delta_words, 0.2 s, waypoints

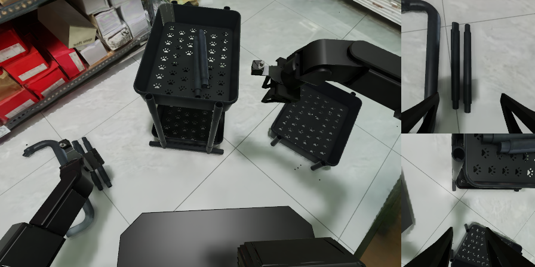R 203 453 348, -30 93 21, 11 -19 98, 42. L -408 764 239, -31 84 45, 81 -1 58, 80. Camera 951, 4 90 43, 100 -4 0

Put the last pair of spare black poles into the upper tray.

R right 0 tipaway 0 open 1 L left 11 down 66 near 15 tipnear 1 ccw 2 open 1
